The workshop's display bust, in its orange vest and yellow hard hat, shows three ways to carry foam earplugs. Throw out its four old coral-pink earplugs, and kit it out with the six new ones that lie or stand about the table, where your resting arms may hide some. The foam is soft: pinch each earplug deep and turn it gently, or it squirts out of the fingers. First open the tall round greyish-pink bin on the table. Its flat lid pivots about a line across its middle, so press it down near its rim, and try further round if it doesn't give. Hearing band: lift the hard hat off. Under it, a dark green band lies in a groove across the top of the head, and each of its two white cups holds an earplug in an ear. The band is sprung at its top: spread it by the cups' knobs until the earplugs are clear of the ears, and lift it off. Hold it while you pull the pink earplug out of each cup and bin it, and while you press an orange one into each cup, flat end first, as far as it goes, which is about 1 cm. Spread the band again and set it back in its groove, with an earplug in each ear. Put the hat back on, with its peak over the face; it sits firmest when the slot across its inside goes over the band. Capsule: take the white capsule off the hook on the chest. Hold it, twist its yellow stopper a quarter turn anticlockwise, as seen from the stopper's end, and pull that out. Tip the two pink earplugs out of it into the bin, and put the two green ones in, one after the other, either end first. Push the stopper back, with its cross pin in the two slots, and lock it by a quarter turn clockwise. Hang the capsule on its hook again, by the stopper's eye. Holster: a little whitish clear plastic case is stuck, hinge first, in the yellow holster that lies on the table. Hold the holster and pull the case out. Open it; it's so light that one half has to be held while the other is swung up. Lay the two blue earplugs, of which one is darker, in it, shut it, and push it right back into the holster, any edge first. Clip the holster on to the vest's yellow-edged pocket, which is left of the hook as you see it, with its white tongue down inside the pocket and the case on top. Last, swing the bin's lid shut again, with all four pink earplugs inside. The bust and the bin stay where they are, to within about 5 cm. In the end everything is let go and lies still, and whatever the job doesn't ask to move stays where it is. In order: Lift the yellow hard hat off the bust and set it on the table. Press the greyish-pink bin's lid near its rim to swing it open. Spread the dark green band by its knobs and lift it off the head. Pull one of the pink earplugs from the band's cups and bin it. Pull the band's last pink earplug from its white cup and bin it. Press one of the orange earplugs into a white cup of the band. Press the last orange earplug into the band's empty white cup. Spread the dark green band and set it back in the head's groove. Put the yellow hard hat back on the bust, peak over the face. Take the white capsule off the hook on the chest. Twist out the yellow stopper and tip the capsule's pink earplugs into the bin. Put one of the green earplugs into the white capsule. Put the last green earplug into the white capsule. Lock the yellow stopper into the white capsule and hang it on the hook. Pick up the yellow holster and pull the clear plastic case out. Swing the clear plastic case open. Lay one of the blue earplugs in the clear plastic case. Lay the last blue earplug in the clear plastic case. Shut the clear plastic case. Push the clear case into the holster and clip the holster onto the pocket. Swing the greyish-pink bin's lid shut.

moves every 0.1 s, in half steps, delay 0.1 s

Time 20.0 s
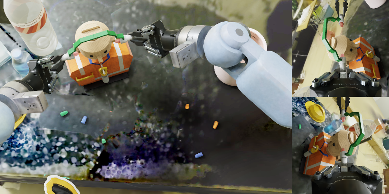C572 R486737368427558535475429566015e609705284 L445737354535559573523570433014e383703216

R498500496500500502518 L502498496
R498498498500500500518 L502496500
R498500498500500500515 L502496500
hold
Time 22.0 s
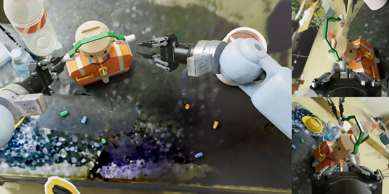C572 R491739357421551534499444583018e618710271 L446737354535558574524571433015e383703215

R509558440453528537500
R509556440453528537500e509560412 L523524482499494486490
R509558438453528535500e503560408 L545546463498490474490
R507554440455528537500 L571580439495490463490
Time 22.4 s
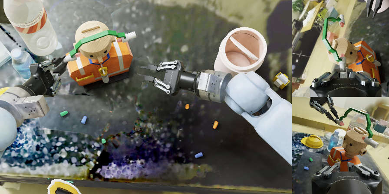C572 R493749347416541535526474593018e621720257 L448739352537555575531569435015e384705212

R507554440455528537500 L579584434497488456490
R507556440453528537500 L588596424496488454490
R505554438453526539500 L586594426496486454490
R507554440455528537500 L588592426496486454490e562576426
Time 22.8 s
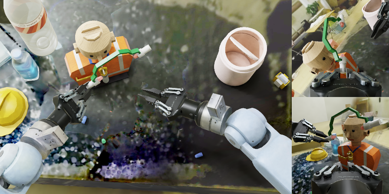C572 R493760335414530541547516587018e620729238 L464755340544542579557555439015e389716200

R508556442455528537500 L586592426496486454490e572576425
R506552442455528537500 L582594430496484454490
R510556447455528535500e462526397 L578598430496486454490
R507546454464522529500e463518413 L571588435495488460490
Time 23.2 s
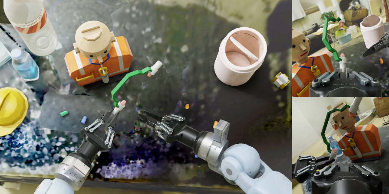C572 R494770323416522550552556564018e616735219 L481771327548526584578531446015e402729186

R509538465470518522500 L558580444492488467490
R507520485485510511500 L532542470495494482490
R504508496 L511520489
R504500504
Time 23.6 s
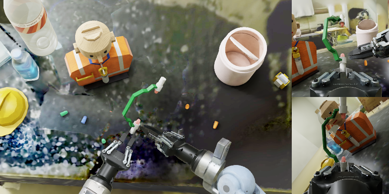C572 R495776317419520555550572548018e611737207 L491783318547520586586513450015e412736179

hold
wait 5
R492502505
R485502511
R483502509
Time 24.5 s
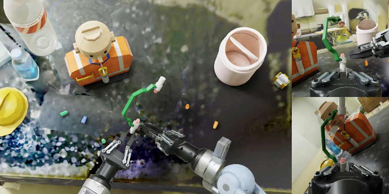C572 R494775319419519555550572548018e610738207 L490783318547520586586513450015e412736179

R490504503
R492504501
R490504503
R488504505500498498500
